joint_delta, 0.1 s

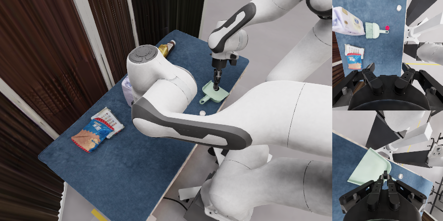R joints -13 -8 5 -164 30 133 76, 275 -227 85, -24 40 -89, -38 80 46, 10. L joints 0 -41 1 -154 0 114 44, 329 255 299, 1 -1 -100, -100 -3 -1, 85. Camera 75 522 936, 32 -45 -83, -81 -58 0

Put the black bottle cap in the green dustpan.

R478531460502528474411490
